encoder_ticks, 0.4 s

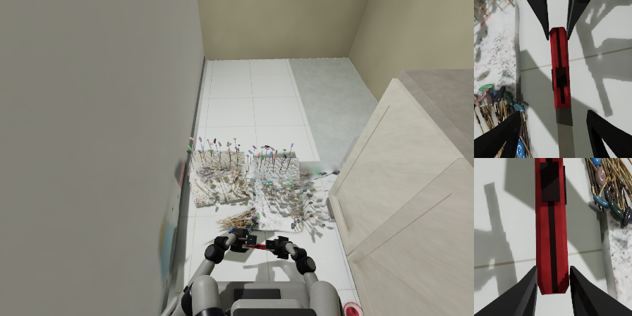R joints 33 29 -3 -136 -44 11 -72, 356 -91 117, 27 55 -79, 96 -12 24, 29. L joints 18 40 -15 -143 -37 19 -74, 359 36 196, 14 -60 -79, -96 12 -26, 60. Camera -42 72 1329, 64 1 -77, -1 -100 -2
2420,2373,2013,496,1547,2169,1233,29,2251,2507,1876,422,1632,2267,1202,60

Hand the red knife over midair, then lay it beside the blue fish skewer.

2412,2370,2013,496,1547,2166,1239,0,2251,2510,1876,422,1635,2267,1205,60
